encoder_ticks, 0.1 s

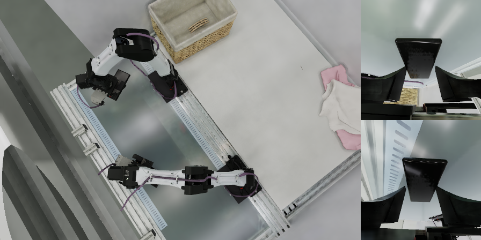R joints 142 147 131 -70 2 24, -379 -17 14, -3 8 -100, 88 48 1, 80. L joints 156 106 63 -47 1 -54, -251 447 14, 1 2 -100, -49 87 2, 80. Camera -190 -40 1043, 9 13 -99, 81 -58 0
3658,3722,3534,1253,2072,2326,80,3823,3253,2760,1515,2064,1435,80

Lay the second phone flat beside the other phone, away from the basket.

3666,3752,3548,1249,2077,2356,40,3807,3277,2772,1510,2046,1423,40
